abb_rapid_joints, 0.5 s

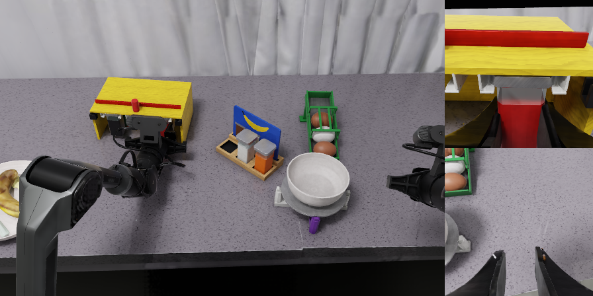R joints -25 45 -50 15 54 -18, 232 -351 186, 73 -14 -66, -18 -98 0, 23. L joints -20 119 -63 -19 -44 12, 537 144 42, 98 -11 -15, -12 -99 0, 32. Camera -251 0 726, 72 0 -69, 0 -100 0
T_ROB_R: MoveAbsJ [-25.4,44.6,-50.2,14.8,53.9,-18.0], vmax, fine, tool0;
T_ROB_R: g_MoveTo 23.5;
T_ROB_L: MoveAbsJ [-20.5,118.7,-63.2,-19.2,-43.7,11.6], vmax, fine, tool0;
T_ROB_L: g_MoveTo 32.0;

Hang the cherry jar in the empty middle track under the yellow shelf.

T_ROB_R: g_MoveTo 23.9;
T_ROB_L: MoveAbsJ [-22.3,115.1,-55.0,-20.5,-48.4,10.9], vmax, fine, tool0;
T_ROB_L: g_MoveTo 0.0;
